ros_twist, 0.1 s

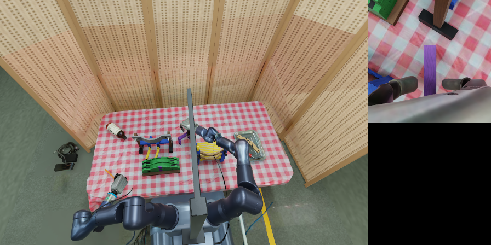R 558 -10 115, -18 29 -94, 86 51 -1, 34, tips -11 91 121, -27 119 148, -30 76 98, -43 78 82, -58 81 72. L 273 459 38, 43 44 -79, 71 -70 0, 33, tips -3 90 120, 15 116 148, 17 78 90, 32 83 76, 51 85 69. Camera -151 23 1282, 56 -2 -83, -7 -100 -2

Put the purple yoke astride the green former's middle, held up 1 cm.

right_twist: {linear: {x: 0.000, y: 0.000, z: 0.000}, angular: {x: 0.00, y: 0.00, z: 0.00}}
right_gripper: {position: 0.040}
right_thumb: {thumb_x: 0.000, thumb_y: 0.000, thumb_z: 0.000}
right_index: {index_x: 0.000, index_y: 0.000, index_z: 0.000}
right_middle: {middle_x: 0.000, middle_y: 0.000, middle_z: 0.000}
right_ring: {ring_x: 0.000, ring_y: 0.000, ring_z: 0.000}
right_little: {little_x: 0.000, little_y: 0.000, little_z: 0.000}
left_twist: {linear: {x: 0.000, y: 0.000, z: 0.000}, angular: {x: 0.00, y: 0.00, z: 0.00}}
left_gripper: {position: 0.038}
left_thumb: {thumb_x: 0.000, thumb_y: 0.000, thumb_z: 0.000}
left_index: {index_x: 0.000, index_y: 0.000, index_z: 0.000}
left_middle: {middle_x: 0.000, middle_y: 0.000, middle_z: 0.000}
left_ring: {ring_x: 0.000, ring_y: 0.000, ring_z: 0.000}
left_little: {little_x: 0.000, little_y: 0.000, little_z: 0.000}
